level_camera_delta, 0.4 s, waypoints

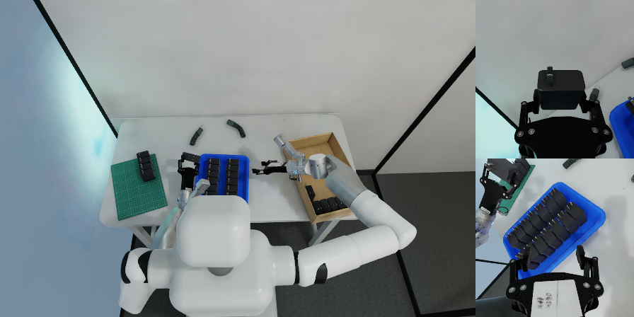R 96 1034 605, -79 53 31, 56 42 71, 68. L -204 1043 647, 4 -29 96, 74 65 17, 56. Camera 1218, 0 85 53, 100 0 0

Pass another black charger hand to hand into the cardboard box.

R428470514489532537501 L563461518514510525485
